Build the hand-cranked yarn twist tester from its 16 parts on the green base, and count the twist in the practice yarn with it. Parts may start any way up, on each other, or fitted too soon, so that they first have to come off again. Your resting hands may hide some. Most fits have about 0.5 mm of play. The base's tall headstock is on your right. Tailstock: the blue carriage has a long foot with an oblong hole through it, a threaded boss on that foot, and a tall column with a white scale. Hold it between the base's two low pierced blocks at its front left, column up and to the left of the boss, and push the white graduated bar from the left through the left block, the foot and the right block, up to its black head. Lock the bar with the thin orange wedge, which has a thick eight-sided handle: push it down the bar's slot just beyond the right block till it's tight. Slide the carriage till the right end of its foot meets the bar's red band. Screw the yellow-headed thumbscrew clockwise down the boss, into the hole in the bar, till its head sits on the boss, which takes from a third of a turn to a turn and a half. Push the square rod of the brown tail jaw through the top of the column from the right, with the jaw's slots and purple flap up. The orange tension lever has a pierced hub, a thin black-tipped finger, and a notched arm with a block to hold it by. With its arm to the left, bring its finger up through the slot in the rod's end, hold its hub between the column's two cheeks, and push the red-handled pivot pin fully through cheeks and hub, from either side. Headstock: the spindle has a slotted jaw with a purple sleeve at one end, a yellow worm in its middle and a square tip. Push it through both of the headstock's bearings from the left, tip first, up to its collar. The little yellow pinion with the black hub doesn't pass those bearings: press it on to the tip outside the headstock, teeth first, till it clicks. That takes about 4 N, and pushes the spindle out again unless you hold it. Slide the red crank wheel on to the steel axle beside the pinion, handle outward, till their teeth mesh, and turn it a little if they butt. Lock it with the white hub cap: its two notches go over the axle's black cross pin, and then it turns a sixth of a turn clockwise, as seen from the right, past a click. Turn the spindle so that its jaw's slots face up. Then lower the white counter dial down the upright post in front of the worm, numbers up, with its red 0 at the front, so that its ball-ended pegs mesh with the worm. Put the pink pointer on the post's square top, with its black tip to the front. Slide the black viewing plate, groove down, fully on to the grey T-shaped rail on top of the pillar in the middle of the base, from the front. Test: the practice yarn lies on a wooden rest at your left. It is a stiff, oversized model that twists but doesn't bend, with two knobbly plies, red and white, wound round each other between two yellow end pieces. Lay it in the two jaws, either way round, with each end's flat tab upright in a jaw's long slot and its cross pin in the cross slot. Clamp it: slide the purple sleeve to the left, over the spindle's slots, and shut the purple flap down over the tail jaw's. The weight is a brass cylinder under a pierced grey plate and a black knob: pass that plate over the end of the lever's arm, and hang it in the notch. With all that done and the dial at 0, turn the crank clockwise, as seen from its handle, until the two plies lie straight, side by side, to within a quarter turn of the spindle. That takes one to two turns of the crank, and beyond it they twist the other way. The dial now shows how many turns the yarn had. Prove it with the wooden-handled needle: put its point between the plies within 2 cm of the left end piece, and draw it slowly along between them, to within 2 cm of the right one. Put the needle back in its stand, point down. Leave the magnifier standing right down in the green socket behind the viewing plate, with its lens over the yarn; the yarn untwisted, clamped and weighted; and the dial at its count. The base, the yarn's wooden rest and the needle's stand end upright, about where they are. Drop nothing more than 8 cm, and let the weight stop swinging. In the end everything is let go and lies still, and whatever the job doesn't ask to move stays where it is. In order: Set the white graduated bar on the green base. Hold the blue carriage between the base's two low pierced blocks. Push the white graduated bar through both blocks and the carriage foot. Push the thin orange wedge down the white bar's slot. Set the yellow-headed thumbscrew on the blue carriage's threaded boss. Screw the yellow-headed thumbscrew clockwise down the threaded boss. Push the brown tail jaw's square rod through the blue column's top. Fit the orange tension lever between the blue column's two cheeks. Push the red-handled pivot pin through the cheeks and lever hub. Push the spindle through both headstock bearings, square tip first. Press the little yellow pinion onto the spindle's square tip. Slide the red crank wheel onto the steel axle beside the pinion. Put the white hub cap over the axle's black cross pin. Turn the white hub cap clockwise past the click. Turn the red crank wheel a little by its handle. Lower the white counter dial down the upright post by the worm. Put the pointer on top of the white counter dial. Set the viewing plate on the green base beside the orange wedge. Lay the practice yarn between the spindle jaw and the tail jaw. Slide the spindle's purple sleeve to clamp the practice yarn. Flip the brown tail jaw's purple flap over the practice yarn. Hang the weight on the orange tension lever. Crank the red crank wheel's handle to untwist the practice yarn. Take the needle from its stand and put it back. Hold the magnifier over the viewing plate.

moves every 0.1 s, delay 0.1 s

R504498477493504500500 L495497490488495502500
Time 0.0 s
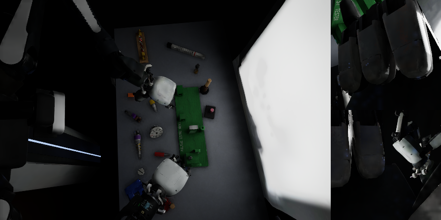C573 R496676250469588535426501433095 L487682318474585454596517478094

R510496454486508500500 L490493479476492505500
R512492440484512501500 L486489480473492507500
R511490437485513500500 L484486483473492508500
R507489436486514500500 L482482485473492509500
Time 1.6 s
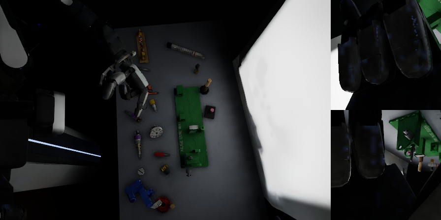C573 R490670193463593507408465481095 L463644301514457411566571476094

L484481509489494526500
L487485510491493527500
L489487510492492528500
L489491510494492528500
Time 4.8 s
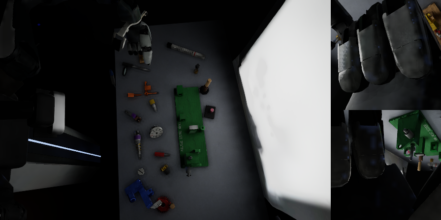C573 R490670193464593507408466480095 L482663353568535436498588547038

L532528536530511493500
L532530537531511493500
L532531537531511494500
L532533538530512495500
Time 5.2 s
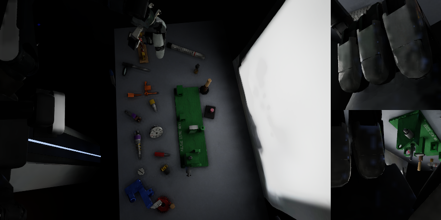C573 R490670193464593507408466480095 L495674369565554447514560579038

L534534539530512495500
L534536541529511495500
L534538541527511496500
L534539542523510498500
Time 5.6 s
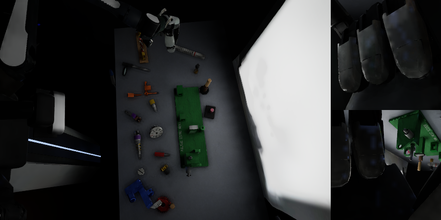C573 R490670193464593507408466480095 L508686387566567465528522593038

L534540543520508498500
L521526525512505499500
L506513507504502501500
L502504497
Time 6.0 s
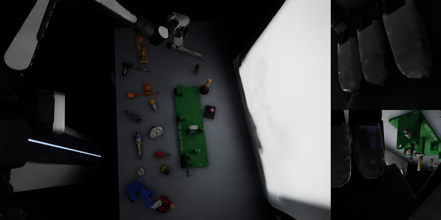C573 R490670193464593507408466480095 L518697400565571475536500593038

hold
hold
hold
hold
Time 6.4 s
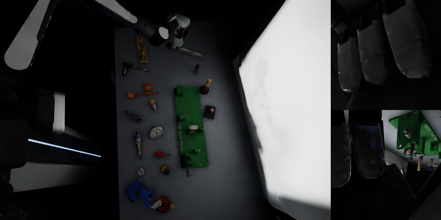C573 R490670193464593507408466480095 L519697400565571474537500593038

L507512497
L513521494
L513524491
L511523490
L508519494
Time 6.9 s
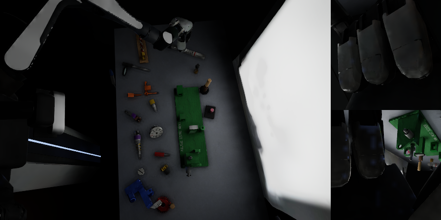C573 R490670193464593507408466480095 L523703399565571475537500593038

L506515497
L505512497
L503509497
L503508497
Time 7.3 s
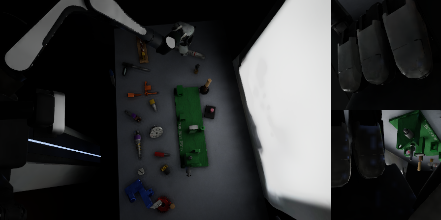C573 R490670193464593507408466480095 L525708398565572475537500593038

L502508498
L503508498
L503508498
L503508497
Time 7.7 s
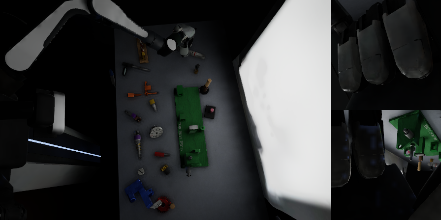C573 R490670193464593507408466480095 L526711397565572475537499593038

L501505498
L500503499
hold
hold
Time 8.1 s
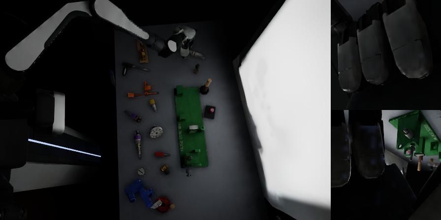C573 R490670193464593507408466480095 L527712397565572475537500593038

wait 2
L501503499
L502505498
L502506498
L500500500
L500500500
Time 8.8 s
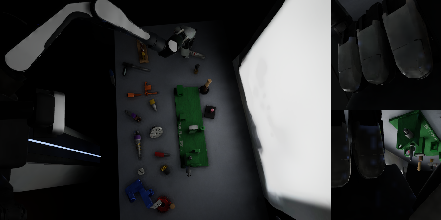C573 R490670193464593507408466480095 L527712397566571475536499593038

hold
hold
hold
L500500499500500500464
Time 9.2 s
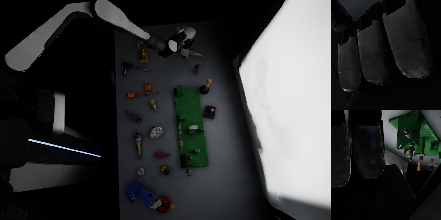C573 R490670193464593507408466480095 L527712397566571475536500593038

L500500499500500500464
L500500500500500500479
L500500501501499500491
L500500501501499500491
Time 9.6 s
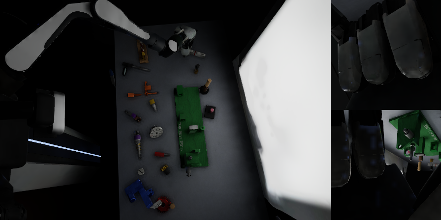C573 R490670193464593507408466480095 L528712397565571474537500593013

L500500499500500500491
hold
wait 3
R506504527501498497500 L500487501
R512509553501495495500 L500474501
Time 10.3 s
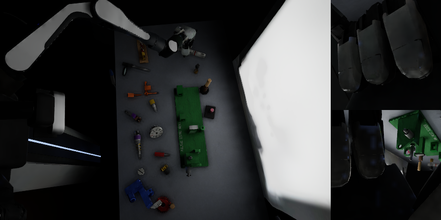C573 R491670193465593507407467482095 L527712397565572475536500593013

R512510575502487494500 L505455502497499495491
R510509584502484494500 L509440507495497489491
R509506583502483493500 L494450498490505496491
R509506582501483492500 L477468486485513506491
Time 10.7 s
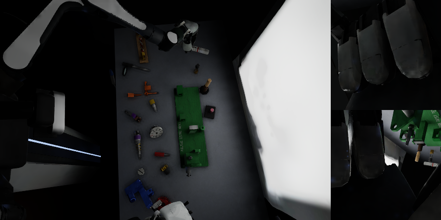C573 R498672216476597506406479474095 L529698394568567469538504592013

R509506582502483491500 L470487472483520510491
R507508582501483492500 L471495464484523509491
R505511582501483492500 L472500460486526507491
R505515582501483492500 L474501459486527505491
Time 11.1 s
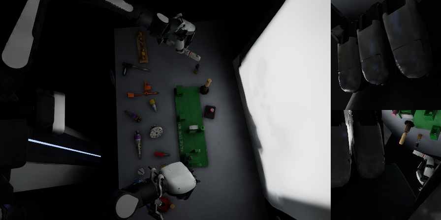C573 R504672243491599505410494457095 L518693383545566439560528575013

R506522579501485493500 L478497462488529501491
R505528577501486493500 L482493465489529497491
R504535574500487494500 L489488471493528490491
R502542571500489496500 L498484475492526486491
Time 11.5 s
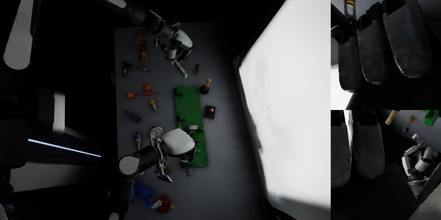C573 R511677269506600506419508443095 L509693368513556419584537539013

R498531547500493500500 L497490488498517489491
R497535543500494500500 L506491496501510484491
R505540548500495497500 L513487499502510477491
R501533534499497499500 L521496512508509473491
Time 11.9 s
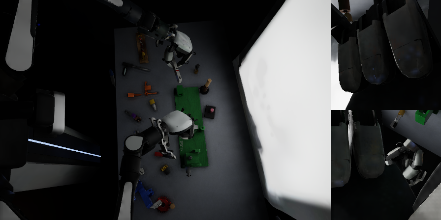C573 R514688288511599508424513436095 L509690364501556417597520514013

R493520519499498502500 L523510525513505475491
R494507508 L507536526511501490491
R498503502 L493555517507501503491
L489549502505501507491
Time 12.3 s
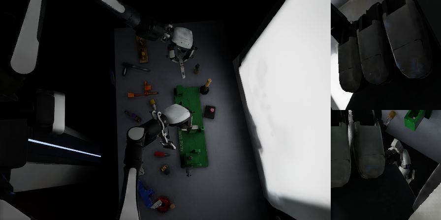C573 R513695295510599507426512434095 L515696373510567427599494508013

L491535491503501505491
L498513490
L500503496
L502498500
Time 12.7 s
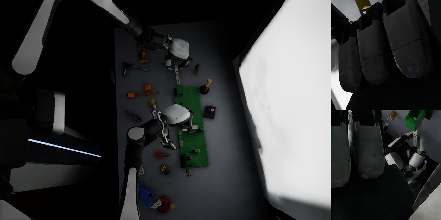C573 R513695295510599507426512434095 L511709371504571429600501507013

L502498501
L502498501
L502498501
L502498501
L501499501
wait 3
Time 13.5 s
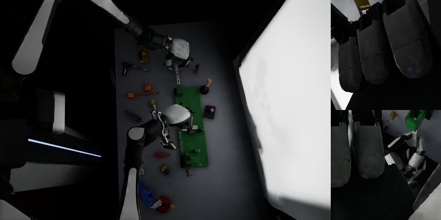C573 R513695295510599507426512434095 L512709371505571429600500507013

hold
L501498499500501501491
L503495498500502503491
L503495498
L502497498
L500500496
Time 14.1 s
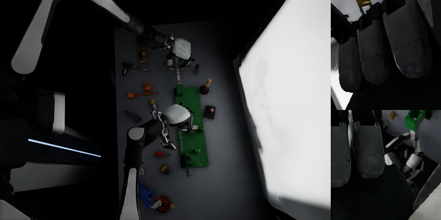C573 R513695295510599507426512434095 L513707370502571429600502505013

L500501496
L499501496
L499501497
L499501498
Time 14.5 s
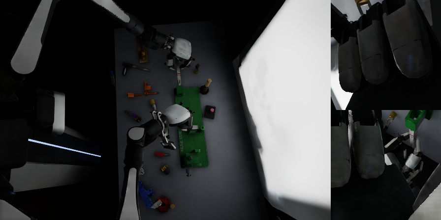C573 R513695295510599507426512434095 L513707370502571429600502506013

L499501498
L499501498
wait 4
L499501498
L498501496
L499500497
hold
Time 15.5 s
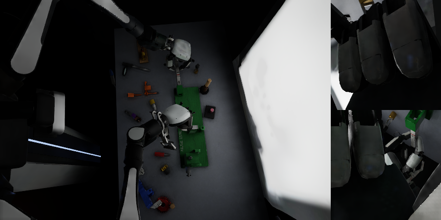C573 R513695295510599507426512434095 L512708368502571430600503505013

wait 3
L501499501
L502498500
L502498500
hold
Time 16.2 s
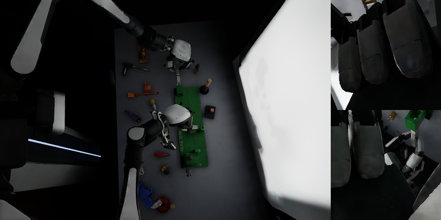C573 R513695295510599507426512434095 L513707368502571429600503505013

hold
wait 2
L500500498
L500500496
L500500493
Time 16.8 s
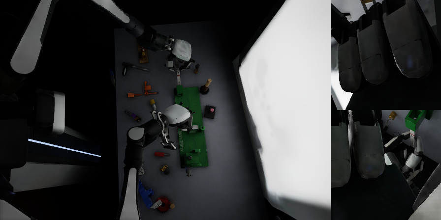C573 R513695295510599507426512434095 L513707368502571430600502505013

L500501491
L500501492
L500500492
L500500490
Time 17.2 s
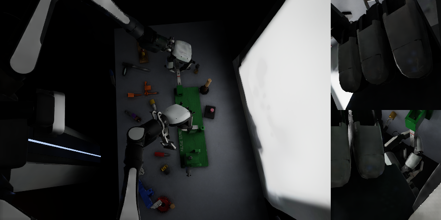C573 R513695295510599507426512434095 L513707367502572430600502505013

L500500489
L501501488
L501501486
L501501485
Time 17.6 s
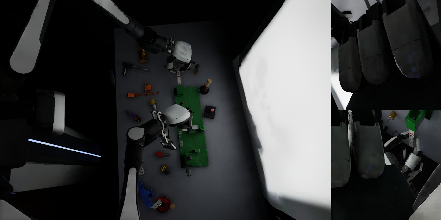C573 R513695295510599507426512434095 L513707366502573432600502506013

L501501483
L500501486
L500501488
L500501488
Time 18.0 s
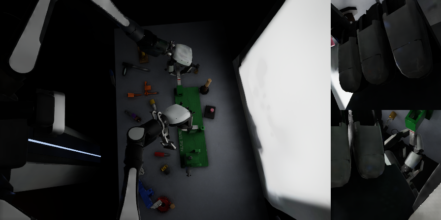C573 R513695295510599507426512434095 L514707362502572431600502506013

L500501488
L500500487
L500500484
L500501482
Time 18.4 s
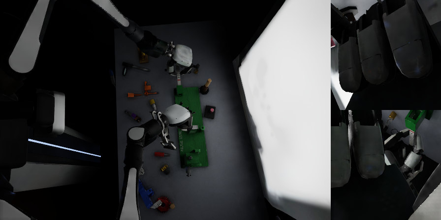C573 R513695295510599507426512434095 L514707361502574432600502506013

L501501481497501500491
L501501482496501500491
L500500500500500500491
hold
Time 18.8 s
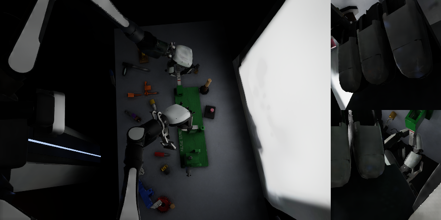C573 R513695295510599507426512434095 L514707361502575433600502506013

L500500498
L500501497
L498502496496500500491
L496502497494501500491
L498502498497501500491
L500503497
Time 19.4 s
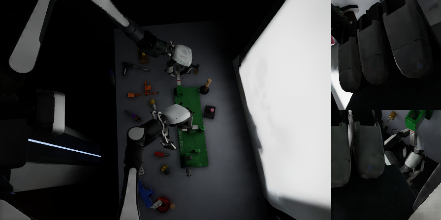C573 R513695295510599507426512434095 L513707361503571430600502506013

L501503495
L501503495
L501502497
L501501495
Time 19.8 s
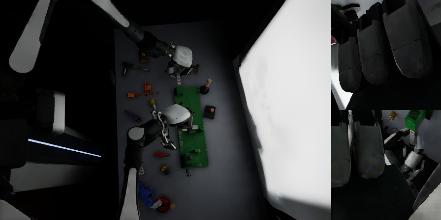C573 R513695295510599507426512434095 L514707360502571429600503506013

L501500495
L501499496
L500498497
L500498497
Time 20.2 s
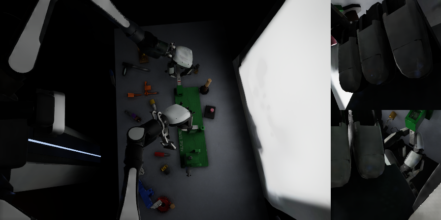C573 R513695295510599507426512434095 L514707359502571430600503506013

L499499496
L498500495
L498501494
L497502494
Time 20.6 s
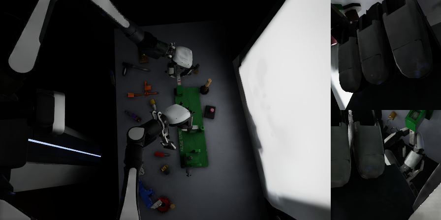C573 R513695295510599507426512434095 L514707359502572430600503506013

L498502494
L500502495
L500501496
L500501495
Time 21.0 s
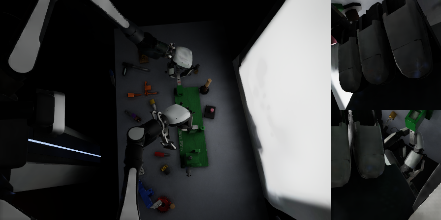C573 R513695295510599507426512434095 L514707359503571430600502506013

L500501495
L500501493
L500500500
L500500500
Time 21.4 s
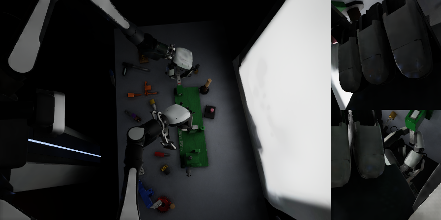C573 R513695295510599507426512434095 L514707357502571430600503506013

hold
hold
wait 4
L500500500500500500524
L500500500500500500524
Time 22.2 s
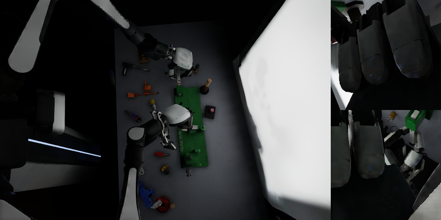C573 R513695295510599507426512434095 L514707357502571429600503506013

L500500500500500500516
L499501500501500500511
L499501500501500500507
L499501499500500500505
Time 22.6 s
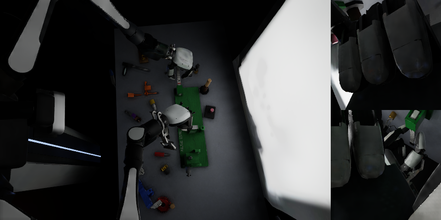C573 R513695295510599507426512434095 L514707357502571430600502505025

hold
hold
hold
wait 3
R496475488501500501460 L500489505
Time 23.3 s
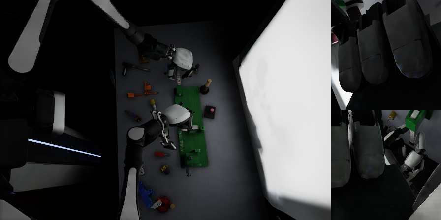C573 R513695295510599507426512434095 L514707357503571430600502506026

R492451476501500501460 L500478511
R493435465502501500462 L501467514
R495432459503502499478 L502460514
R492442448503503500490 L501472509
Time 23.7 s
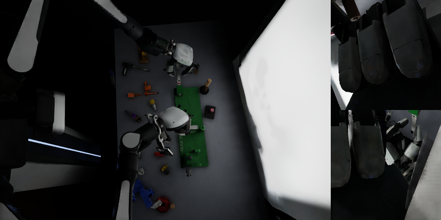C573 R508681286506600507426509434053 L514699359502571430600503505026

R489451441503504501500 L500489505
R486472432503505502500 L498499502
R485488427503506503500 L498501499
R483511424501506504500
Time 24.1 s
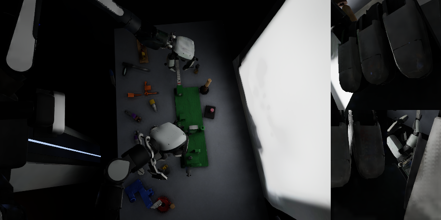C573 R503667267503599510425509435048 L514694361503571430600501506026

R483526424500506505500
R480539424497505507500
R478547425496505508500
R478551424493504507500
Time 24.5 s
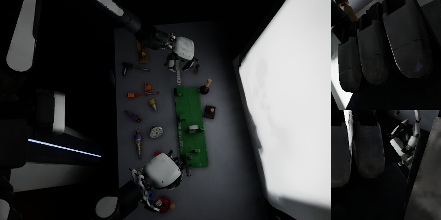C573 R497674246499598519422511439048 L514694361503571430600502506026

R478553424493504507500
R478551424494504506500
R477549422495503505500
R481535444496501504500
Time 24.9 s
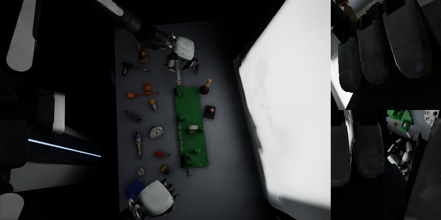C573 R491689225494598517418505442048 L514694361503571430600502506026

R486522467496500503500
R493510486497500502500
R497502499
R499500501
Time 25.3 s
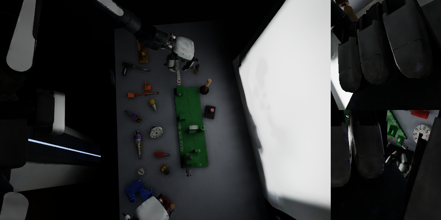C573 R487697214490599514418500443048 L514694361503571430600502506026

hold
R491502512
R483504522
R478506530503499501500
R482505525504499502500
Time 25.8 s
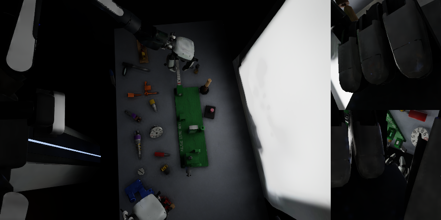C573 R484697216492599511418500443048 L514694361503571430600502506026

R490511515503500502500
R496515507
R496516506
R497515504
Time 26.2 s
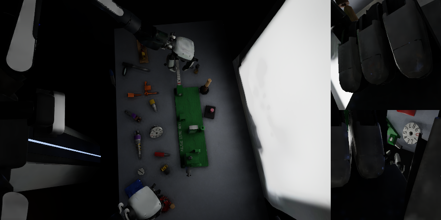C573 R481701222491599514418500442048 L514694361503571430600502506026

R498513503
R498509502
R498508502
R498508501
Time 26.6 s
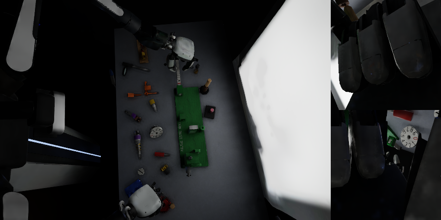C573 R480704223491598515418501442047 L514694361503571430600502506026

R499509501
R499509501
R499506501
R499503500
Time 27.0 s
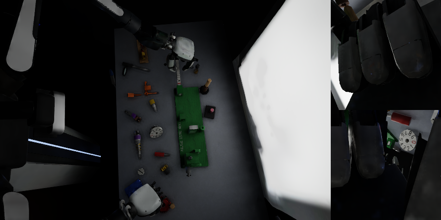C573 R480707223490598515418501442047 L514694361503571430600502506026

hold
hold
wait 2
R499500500500500500460
R499500500500500500460
